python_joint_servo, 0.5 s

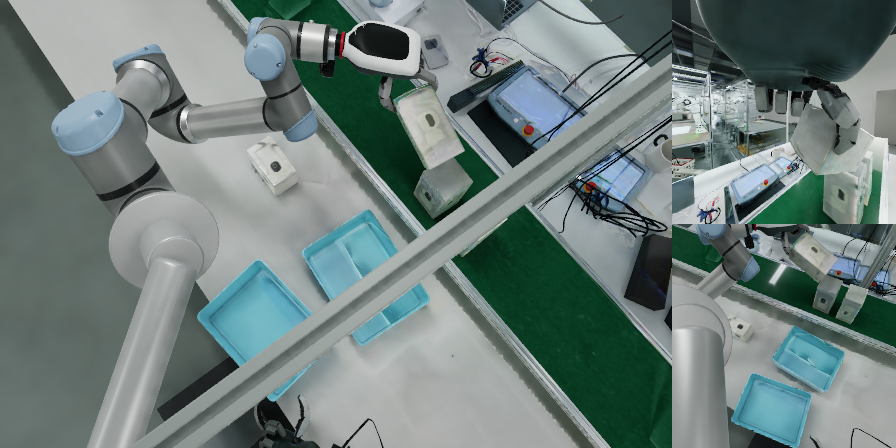R joints -3 -84 119 -184 -117 91, -25 -11 135, 31 95 3, -95 30 7, 96, tips 39 54 200, 47 167 207, 32 113 125, 3 132 142, -23 143 118. L joints -81 -111 -130 26 115 84, 600 422 476, 15 -61 -78, 96 -11 27, 78, tips -26 70 201, -32 162 208, -19 114 125, -3 124 104, 16 127 84. Camera 152 3 1516, 14 23 -96, 86 -51 0
right.servo_j([-0.057, -1.457, 2.078, -3.208, -2.048, 1.593])
right.gripper.move(0.096)
right.move_thumb(0.039, 0.054, 0.200)
right.move_index(0.047, 0.167, 0.207)
right.move_middle(0.032, 0.113, 0.125)
right.move_ring(0.003, 0.132, 0.142)
right.move_little(-0.023, 0.143, 0.118)
left.servo_j([-1.416, -1.944, -2.263, 0.450, 2.015, 1.461])
left.gripper.move(0.078)
left.move_thumb(-0.026, 0.070, 0.201)
left.move_index(-0.032, 0.162, 0.208)
left.move_middle(-0.019, 0.114, 0.125)
left.move_ring(-0.003, 0.124, 0.104)
left.move_little(0.016, 0.127, 0.084)

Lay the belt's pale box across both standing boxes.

left.servo_j([-1.040, -2.152, -2.298, 0.874, 1.595, 1.268])
left.gripper.move(0.055)
